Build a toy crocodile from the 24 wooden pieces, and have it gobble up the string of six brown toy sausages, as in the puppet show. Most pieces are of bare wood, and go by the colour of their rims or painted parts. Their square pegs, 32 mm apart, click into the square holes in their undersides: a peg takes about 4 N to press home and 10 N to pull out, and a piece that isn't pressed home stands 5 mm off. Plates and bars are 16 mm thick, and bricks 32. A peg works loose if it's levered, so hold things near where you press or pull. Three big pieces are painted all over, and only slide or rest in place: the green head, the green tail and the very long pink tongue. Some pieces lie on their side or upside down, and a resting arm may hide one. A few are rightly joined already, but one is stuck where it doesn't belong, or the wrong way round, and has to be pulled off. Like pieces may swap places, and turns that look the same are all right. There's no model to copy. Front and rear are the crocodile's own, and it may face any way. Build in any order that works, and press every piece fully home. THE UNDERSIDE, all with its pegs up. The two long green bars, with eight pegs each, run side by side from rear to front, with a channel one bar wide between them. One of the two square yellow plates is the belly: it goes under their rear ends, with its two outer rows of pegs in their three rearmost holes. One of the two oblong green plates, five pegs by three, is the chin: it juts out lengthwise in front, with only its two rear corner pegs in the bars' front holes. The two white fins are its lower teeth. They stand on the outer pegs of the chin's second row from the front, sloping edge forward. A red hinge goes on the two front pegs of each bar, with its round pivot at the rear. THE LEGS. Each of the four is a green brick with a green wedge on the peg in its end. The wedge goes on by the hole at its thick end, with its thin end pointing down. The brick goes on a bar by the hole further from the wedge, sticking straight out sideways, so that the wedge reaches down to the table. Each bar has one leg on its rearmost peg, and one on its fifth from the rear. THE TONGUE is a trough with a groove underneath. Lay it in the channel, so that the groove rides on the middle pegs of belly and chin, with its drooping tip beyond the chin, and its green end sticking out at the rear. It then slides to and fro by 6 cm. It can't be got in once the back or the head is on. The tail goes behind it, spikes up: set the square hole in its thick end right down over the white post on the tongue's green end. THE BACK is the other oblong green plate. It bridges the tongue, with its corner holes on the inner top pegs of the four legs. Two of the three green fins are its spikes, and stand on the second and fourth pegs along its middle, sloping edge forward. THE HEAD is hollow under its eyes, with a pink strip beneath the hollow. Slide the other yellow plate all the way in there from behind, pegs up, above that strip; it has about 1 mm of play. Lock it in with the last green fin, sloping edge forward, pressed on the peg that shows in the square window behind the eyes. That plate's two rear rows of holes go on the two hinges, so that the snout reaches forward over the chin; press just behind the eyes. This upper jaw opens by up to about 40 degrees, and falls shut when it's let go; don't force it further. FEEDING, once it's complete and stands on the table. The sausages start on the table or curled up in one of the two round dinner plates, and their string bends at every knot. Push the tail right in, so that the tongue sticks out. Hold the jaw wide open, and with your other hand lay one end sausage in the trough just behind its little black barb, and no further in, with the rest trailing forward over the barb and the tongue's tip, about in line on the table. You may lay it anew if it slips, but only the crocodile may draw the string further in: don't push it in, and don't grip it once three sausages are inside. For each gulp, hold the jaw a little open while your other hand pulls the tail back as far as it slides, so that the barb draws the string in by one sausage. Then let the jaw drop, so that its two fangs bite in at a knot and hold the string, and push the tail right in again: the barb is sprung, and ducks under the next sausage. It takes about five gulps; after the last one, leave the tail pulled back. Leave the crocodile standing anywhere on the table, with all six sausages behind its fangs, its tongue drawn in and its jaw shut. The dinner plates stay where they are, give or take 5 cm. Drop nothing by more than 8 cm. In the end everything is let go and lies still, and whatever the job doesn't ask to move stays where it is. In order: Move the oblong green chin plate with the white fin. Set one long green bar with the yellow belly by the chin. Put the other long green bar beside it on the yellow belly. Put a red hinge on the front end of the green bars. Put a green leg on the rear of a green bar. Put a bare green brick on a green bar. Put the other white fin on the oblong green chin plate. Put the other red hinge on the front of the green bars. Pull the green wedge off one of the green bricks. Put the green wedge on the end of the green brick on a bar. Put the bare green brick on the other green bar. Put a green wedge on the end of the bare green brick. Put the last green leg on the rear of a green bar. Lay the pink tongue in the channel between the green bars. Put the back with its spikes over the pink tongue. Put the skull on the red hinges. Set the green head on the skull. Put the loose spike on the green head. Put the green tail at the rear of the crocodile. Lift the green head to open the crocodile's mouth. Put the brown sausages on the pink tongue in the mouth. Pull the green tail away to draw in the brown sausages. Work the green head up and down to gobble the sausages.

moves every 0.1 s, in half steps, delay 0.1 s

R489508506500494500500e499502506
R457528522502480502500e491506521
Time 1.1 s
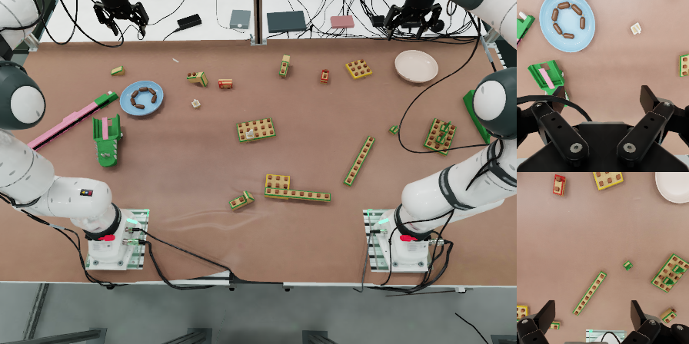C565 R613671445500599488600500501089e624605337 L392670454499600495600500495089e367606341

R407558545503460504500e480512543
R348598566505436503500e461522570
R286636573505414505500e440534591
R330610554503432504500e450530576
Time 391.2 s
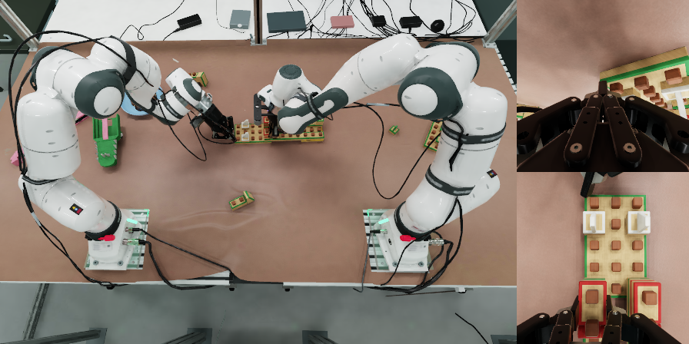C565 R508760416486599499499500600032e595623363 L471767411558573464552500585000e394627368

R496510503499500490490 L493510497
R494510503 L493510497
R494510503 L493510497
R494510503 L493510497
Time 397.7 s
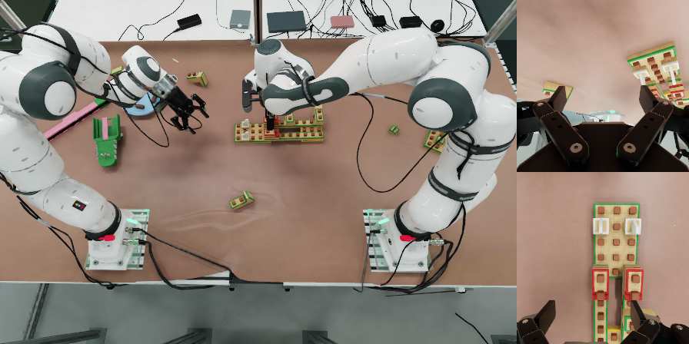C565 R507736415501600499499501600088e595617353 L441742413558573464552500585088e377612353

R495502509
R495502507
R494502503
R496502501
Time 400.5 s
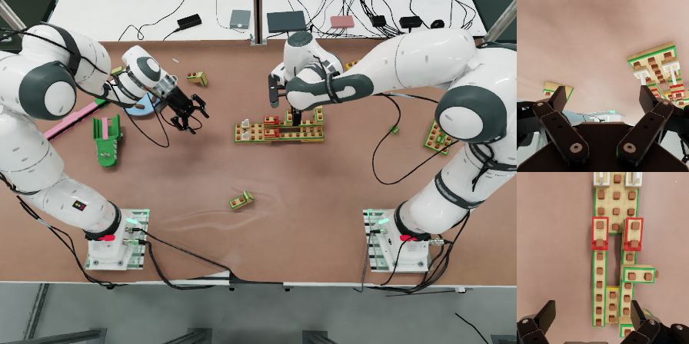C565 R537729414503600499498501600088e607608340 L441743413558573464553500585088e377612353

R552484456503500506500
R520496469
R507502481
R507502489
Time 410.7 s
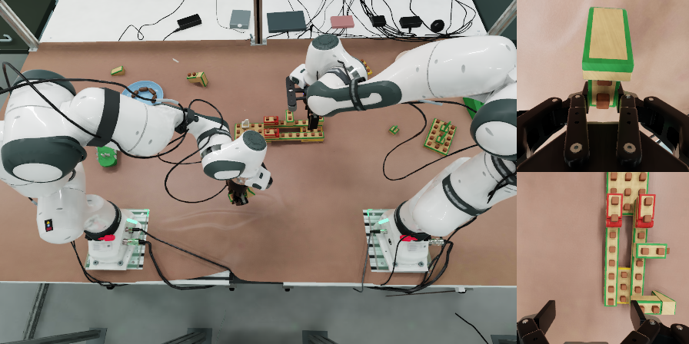C565 R543727409500600500498500600088e615604331 L471752341475596488543500410032e397611328

L500490498
L500492498
L500494500
hold
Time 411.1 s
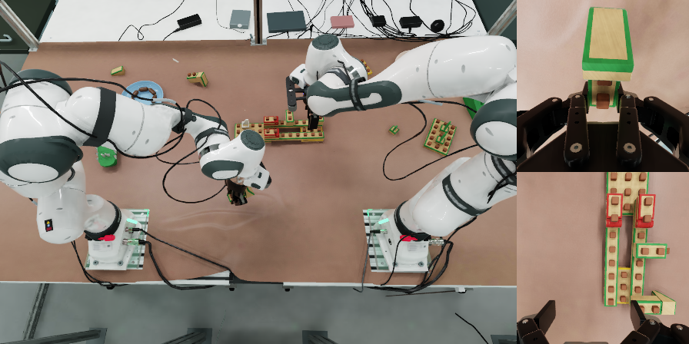C565 R543727409500600500498500600088e615604331 L471751341476596488544500410032e396611327

hold
L502504500
L502504500
L504504499
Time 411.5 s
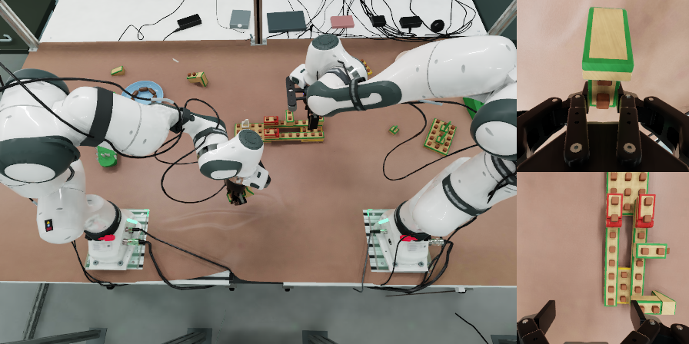C565 R543727409500600500498500600088e615604331 L470751340477597488544500410032e395610327

L504502499
L504502499
L502502500
L502502500
L502502500
L502502500
L502502500
L502502500
L502502502
R500500500498504500500e500500500 L502502502
R499504496496510503500e498500502 L502502502
R498510488490522503500e497502507 L502502502
R497516480485538506500e493502509 L502502502
R494522473479554505500e490504514 L502502502
R494530469473568506500e487506520 L502502502
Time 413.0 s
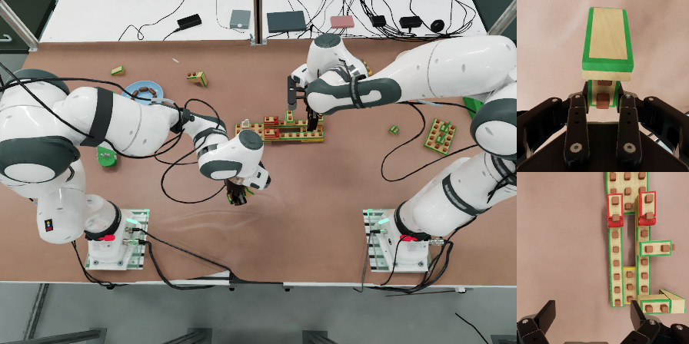C565 R543728406497600494511507599088e615605331 L470751340477597488544500410032e395610327

R489536465466578505500e482508527 L504502501
R482540462460588506500e477510534
R476542461454598503500e475512538
R468538462448606501500e472512542
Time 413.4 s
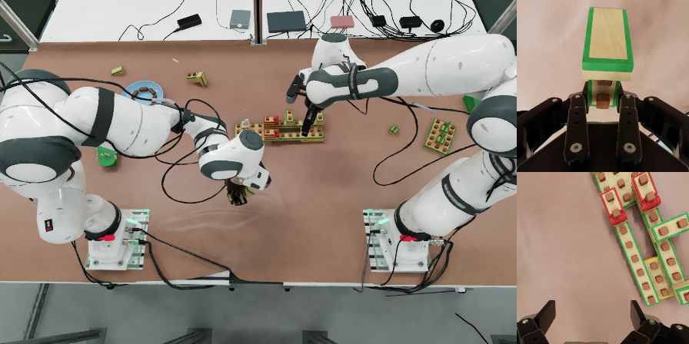C565 R540731399486597478548526583088e614605333 L471751340477596488544500410032e396610327

R461532465441610498500e472514544
R452524473435614497500e472516546
R443516480428616494500e473518548
R434508489424616493500e473520550
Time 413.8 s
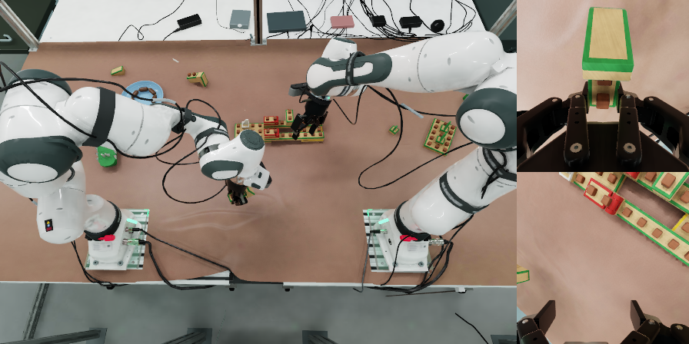C565 R534733392466586461582547533088e612606337 L471751340477597488544500410032e396611327

R427500500418614491500e473520552
R423492513414612492500e473522552
R423486527408608495500e475522552
R425482541406604495500e475524552
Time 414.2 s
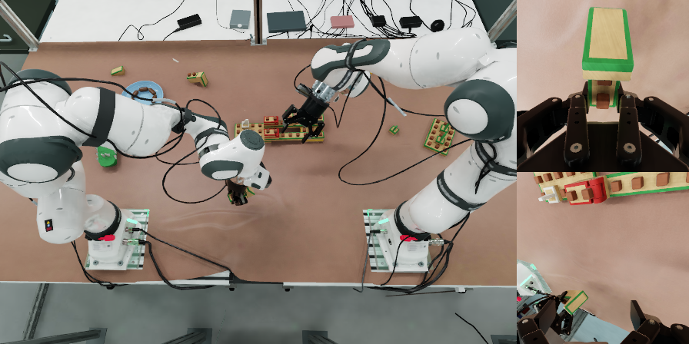C565 R522729391441567455581546463088e610608343 L471751340477597488544500410032e396611327

R431480556405598497500e477524552
R439478571403592500500e479526551
R449478584404586504500e481526551
R459478593406578505500e483526551
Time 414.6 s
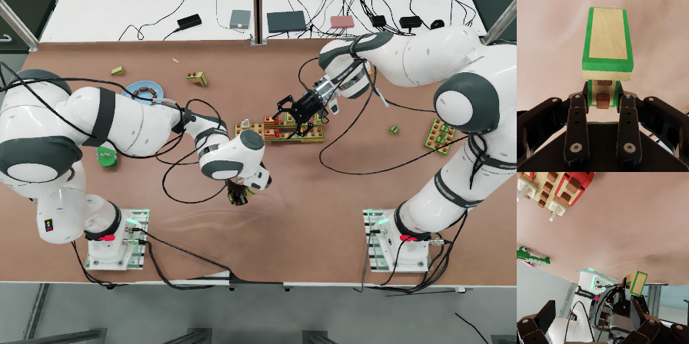C565 R511721399418544463548518414088e608610348 L471751340477597488544500410032e396611327

R469482597410570509500e485526549
R478486598415562510500e486524544
R486490597421556511500e486524542
R493496590429548512500e487522538
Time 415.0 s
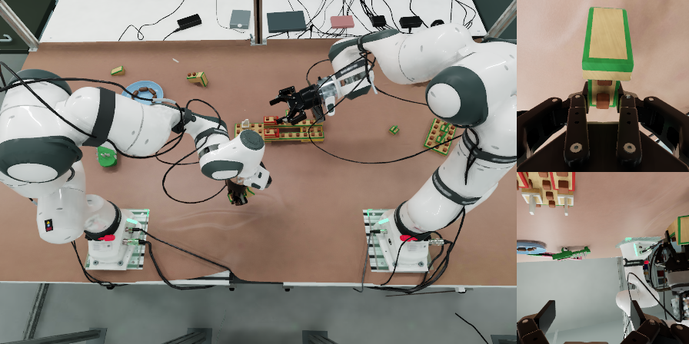C565 R506714412405523479517482403088e607613352 L471751340477596488544500410032e396611327

R497502581437540511500e487520534
R502508570447532510500e488520530
R504514556456526506500e490518526
R506520542466518503500e491514521
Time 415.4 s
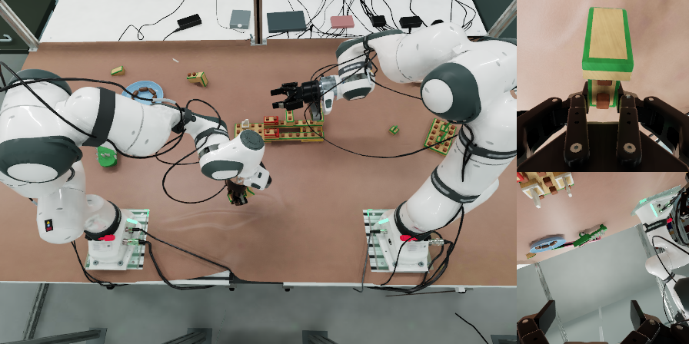C565 R505710423401512492502459409088e607614355 L471751340476596488544500410032e396611327

R506524525476510499500e490512518
R504528514482506499500
R503530510486504498500
R503530508487504496500
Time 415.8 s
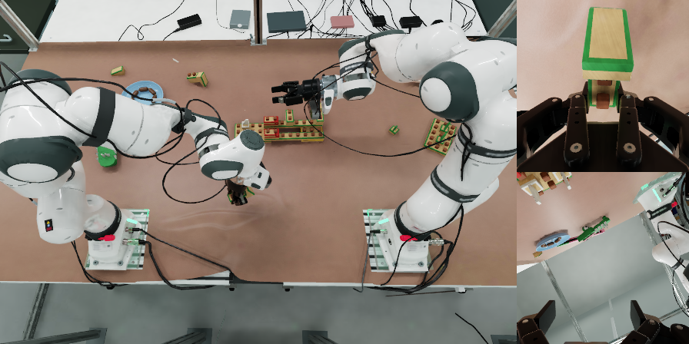C565 R505709425401510495500454411088e607615356 L471751340476596488544500410032e396611327

R503532508487504496500
R503532508489504495500
R503530508491502495500
R501522504493502497500
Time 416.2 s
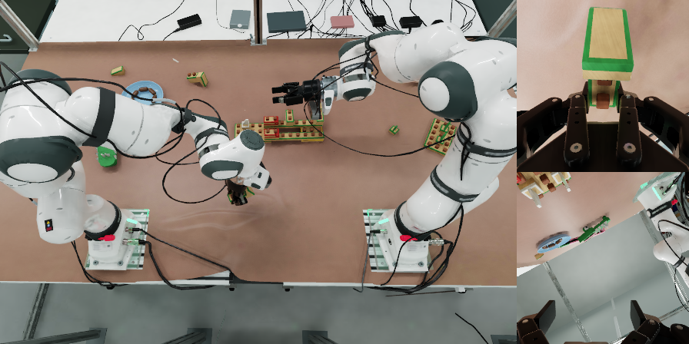C565 R506712426401510496499451413088e607615357 L471751340476596488544500410032e396611327

R496512503
R494502501
R496498499
R498496498
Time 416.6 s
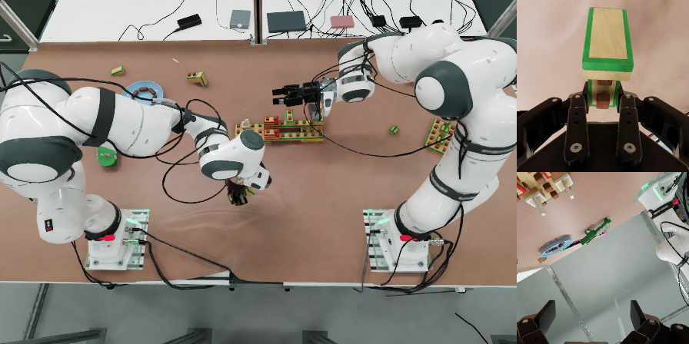C565 R506713426401511496498449414088e606616358 L471751340476596488544500410032e396611327

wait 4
L498500500e498500500
L498500500498500500490e498500500
L496502499492500499490e501500504
L495504497486500498490e501502508
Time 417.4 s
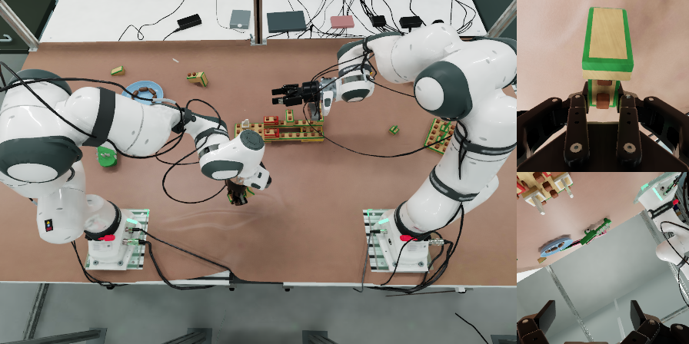C565 R506713426401511496498449414088e605616358 L471751340476596488544500410032e396611328

L495506495479500497490e504504512
L495508495473502496490e506504515
R502498498 L497510494469502492490e509506519
R501498496 L503512493464502489490e513510520
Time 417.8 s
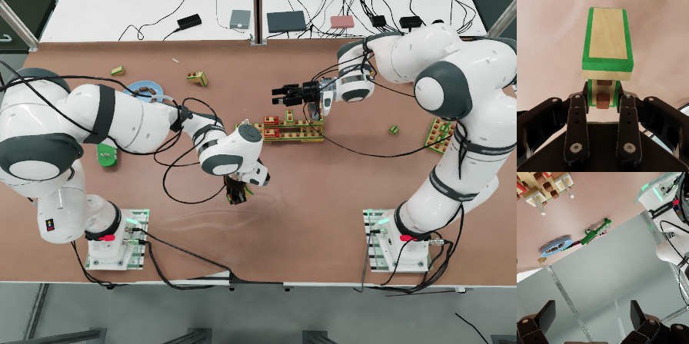C565 R506714427401511496498449414088e605616358 L470751340478595478545490411032e396611329

R501498496 L507514493460502486490e516512524
R501498496 L511516494459500482490e520514529
R501498496 L520516497456500478490e523516533
R501498496 L528514500458498472490e523518535
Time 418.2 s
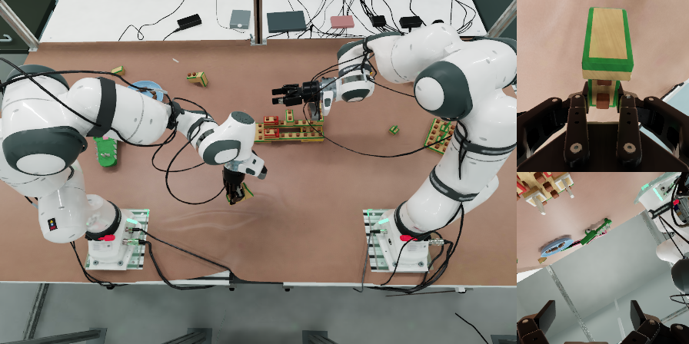C565 R506713427401511496498449414088e606616358 L470751339486590459545469416032e396611332

L537508505457498466490e524520539
L546504514458496462490e524520541
L554500523461494455490e522522543
L561496532464490448490e523522545
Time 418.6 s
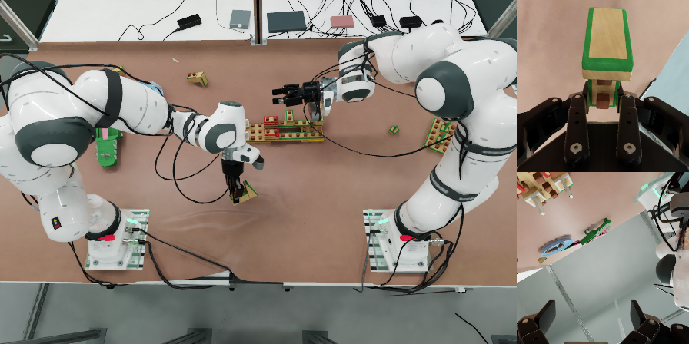C565 R506713426401511496498449414088e606616358 L476749339503580440539444427032e397613336

L565492543470488444490e521524546
L568488555475486439490e519524548
L570486569481484436490e517524548
L570482583487480435490e515526550
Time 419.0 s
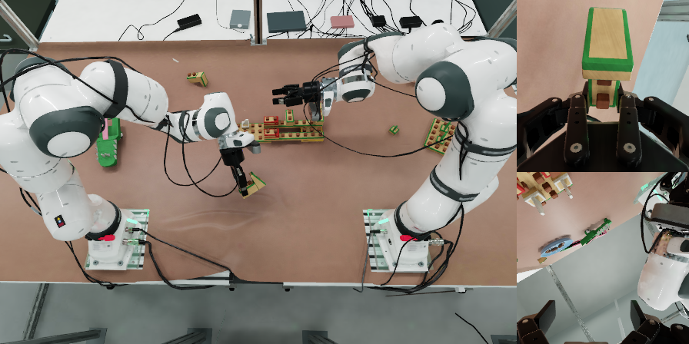C565 R506713426401511496498449414088e606616357 L485745346531565431523424439032e398614342

L568482597495476434490e513526551
L566482610501472433490e511526551
L560480621507470434490e509526549
L551482628513468438490e507526550
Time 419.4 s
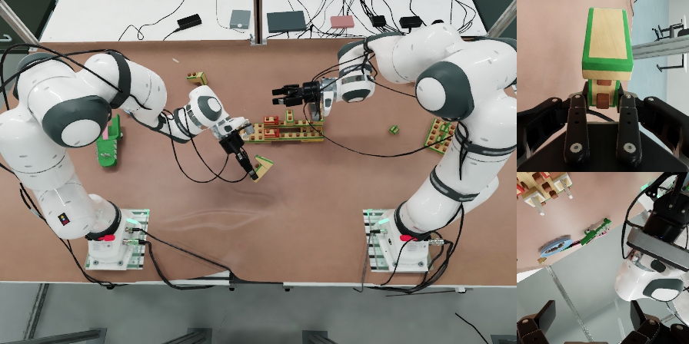C565 R506713426401511496498449414088e606616357 L496738361560548436504418442032e397616348

L542482637518466441490e505526550
L534484643523464446490e505526548
L525488644525464450490e503526546
L514490643528464456490e502526544
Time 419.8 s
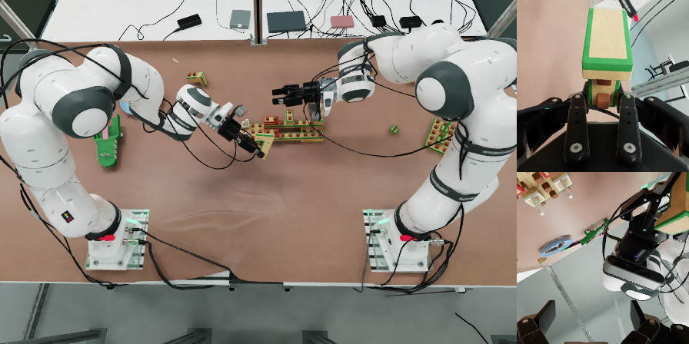C565 R506713426401511496498449414088e606616357 L502732381583532453491425434032e396618353

L506494639529464462490e502524542
L497498634530464467490e501524538
L491502624528466472490e501522536
L487506611527468476490e503522532
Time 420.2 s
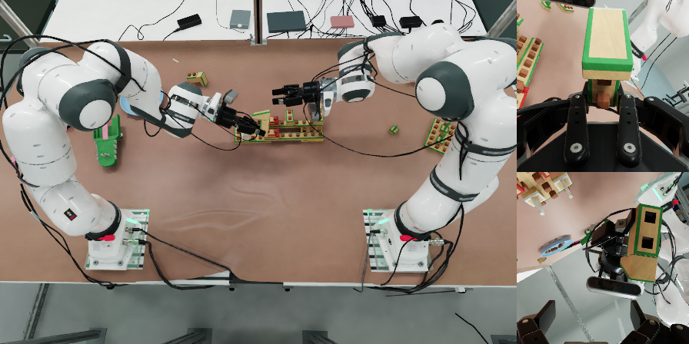C565 R506713426401511496498449414088e606616357 L502727401594519473491438422032e395620357

L486510597524472482490e502520530
L485516581520476487490e504520528
L487520564517480492490e505518523
L490522544511486494490e507516519
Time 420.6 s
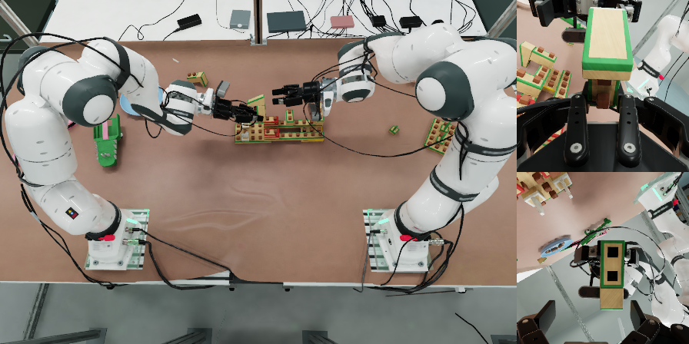C565 R506713426401511496498449414088e606616357 L500724414598512487495447415032e394621360

L494526527508490497490e508514517
L496528517504494499490
L497530510504494499490
L497530510
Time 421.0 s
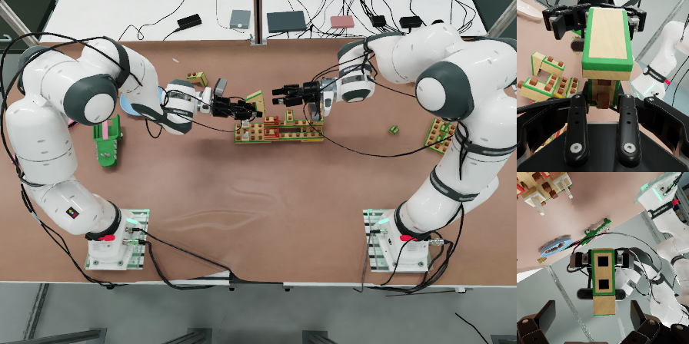C565 R506713426401511496498449414088e606616357 L500723416599511489496449414032e394621360

L497530508
L497532508
L497528507
L497520505
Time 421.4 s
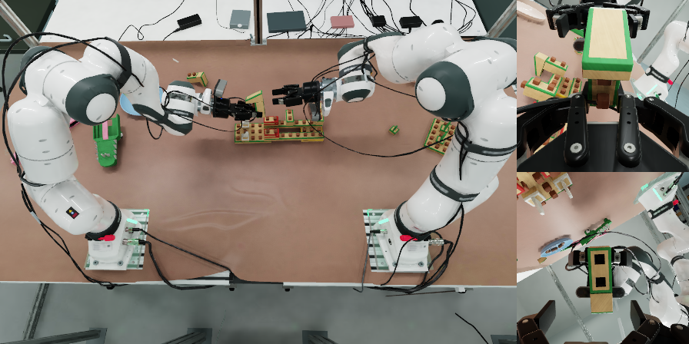C565 R506713426401511496498449414088e606616357 L500726417599511491498450413032e395622361

L499508504
hold
L502494502
L502494500
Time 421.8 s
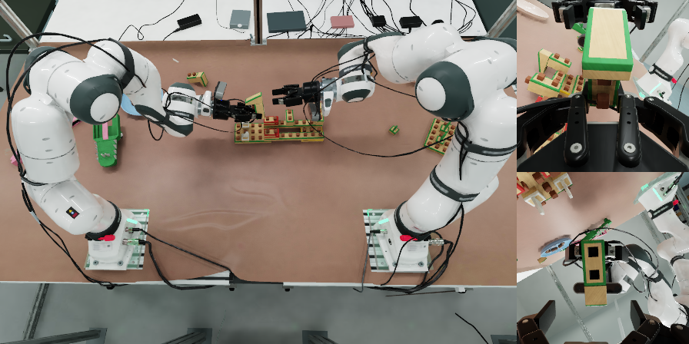C565 R506713426401511496498450414088e606616357 L499728418599511492498450413032e395623362

L500496498
L499498496
L499498496
L499498496
L499498496
L499498496
L499498496
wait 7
R480500499512498498467
R465500495520496499467
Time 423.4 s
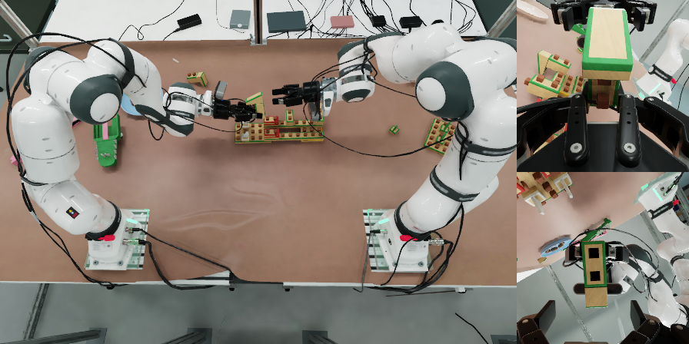C565 R506713426401511496498451413087e606616357 L500727417599511492498450413032e395623362

R463500495520496499469
R461504493512498498485
R463508497506498499500
R465512497
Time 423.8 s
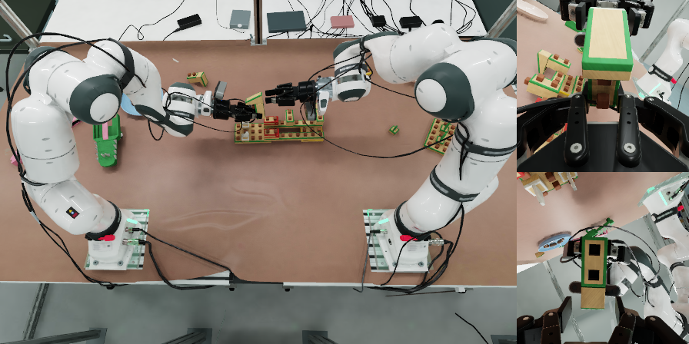C565 R501712425401512496499458409056e605616357 L500727417599511492498450413032e395623362

R467514499
R472514500
R474514500
R474512500
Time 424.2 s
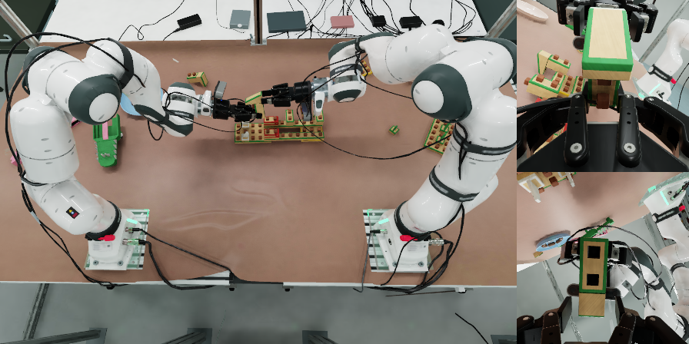C565 R497712425401511496499458409056e603617358 L499727417599511492498450413032e395623362

R474512500
R476512499
R480512499
R486510500
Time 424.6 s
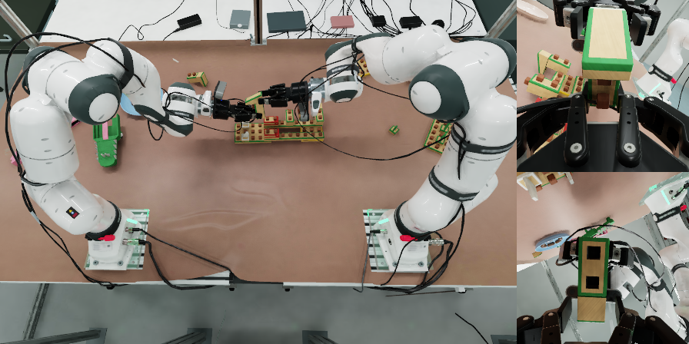C565 R495713425401511496499458409056e602617358 L499727417599511492498450413032e395623362

R490510499
R492508501
R492508499
R492508499
R494508499500500498460
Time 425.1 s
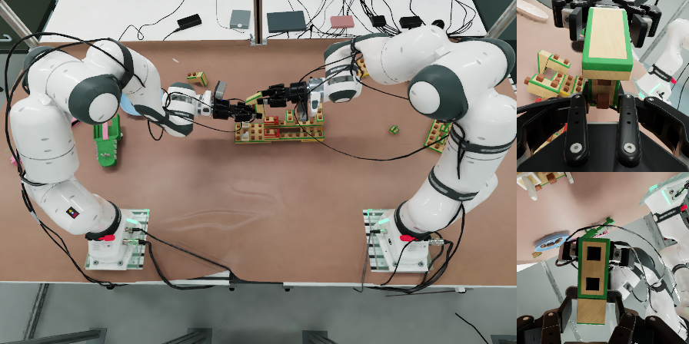C565 R494713425401511496499458409056e602618358 L499727417599511492498450413032e395623362

R496508501500500498460
R500504502500500500460
R503502504500500500462
R502500500500500500468
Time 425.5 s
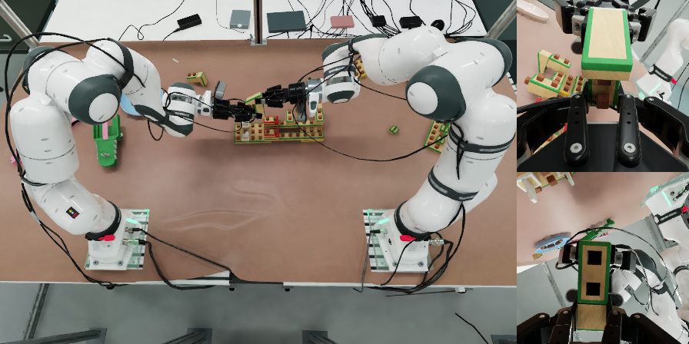C565 R493714425401512496499458409032e601618359 L499727417599511492499450413032e395623362

R502498500500500500468
R502498500500500500468
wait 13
R502492502 L502504498
R501486506 L501510496
R499478508494500501490 L503514493
R498472512490500499490 L503518492
R498466516490500499490 L505524489
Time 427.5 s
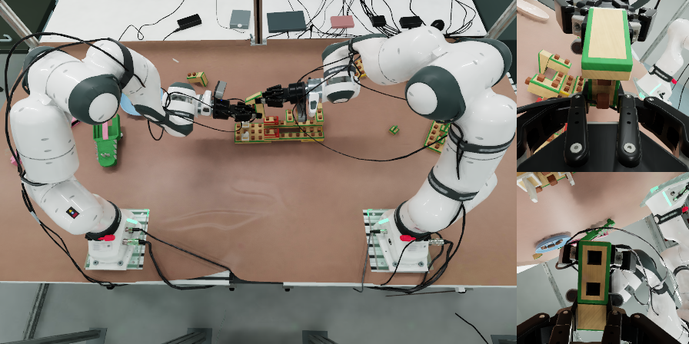C565 R493714425401512496499457410032e601618359 L499727418599511492499450413032e395623362

R497460519492500499490 L504528485
R495454519506498499490 L503536481
R495450519516498500490 L503544479
R495446521516498500490 L505550475501504504490
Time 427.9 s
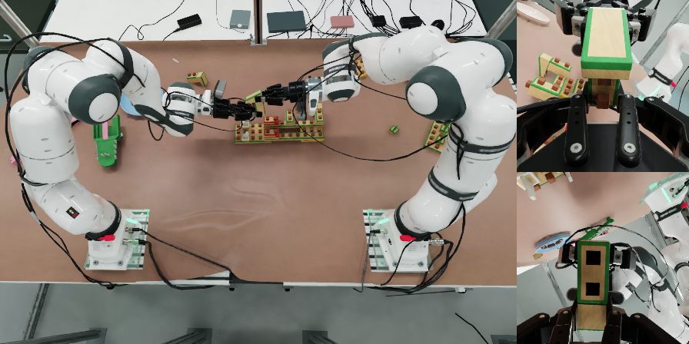C565 R493712426401512496499457410032e601618358 L500726418599509493499450414032e395623362

R493442521512498500490 L504558471501504506490
R493444521510498501490 L504560471501504506490
R493440523504500501490 L504566469501504508490
R492436527500500502490 L503570467501504508490
